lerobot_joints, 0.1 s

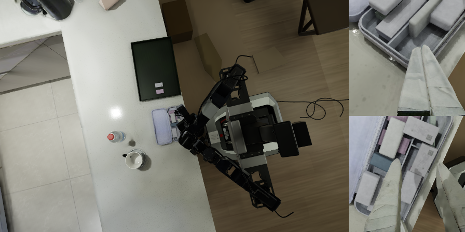R joints 40 129 -92 58 -29 111, 327 -171 89, 21 -41 -89, -93 -37 -5, 31. L joints -51 146 -40 -82 -1 3, 312 -54 23, 55 -72 -41, -80 -61 0, 0. Camera 389 -92 1234, -2 -9 -100, -97 23 0
{"right_j1.pos": 40.3, "right_j2.pos": 129.5, "right_j3.pos": -92.1, "right_j4.pos": 58.1, "right_j5.pos": -29.2, "right_j6.pos": 111.1, "right_grip.pos": 31, "left_j1.pos": -51.2, "left_j2.pos": 145.6, "left_j3.pos": -40.2, "left_j4.pos": -82.3, "left_j5.pos": -0.7, "left_j6.pos": 3.5, "left_grip.pos": 0}

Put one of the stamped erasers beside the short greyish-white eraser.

{"right_j1.pos": 39.0, "right_j2.pos": 133.9, "right_j3.pos": -97.1, "right_j4.pos": 62.6, "right_j5.pos": -26.2, "right_j6.pos": 119.1, "right_grip.pos": 30, "left_j1.pos": -51.4, "left_j2.pos": 145.6, "left_j3.pos": -40.2, "left_j4.pos": -80.9, "left_j5.pos": -0.1, "left_j6.pos": 3.1, "left_grip.pos": 0}
